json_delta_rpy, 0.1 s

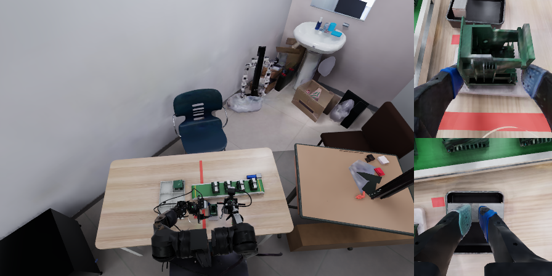R 287 -166 57, 45 -6 -89, -12 -99 0, 7. L 244 -40 42, -2 -87 -50, -100 2 0, 57. Camera -148 -29 1396, 57 -1 -82, -7 -100 -3

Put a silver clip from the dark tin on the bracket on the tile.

{"right": {"position": {"x": 0.5, "y": 5.8, "z": 14.8}, "rotation": {"roll": 0.1, "pitch": -0.3, "yaw": 6.9}, "grip": 0.00}, "left": {"grip": 0.17}}
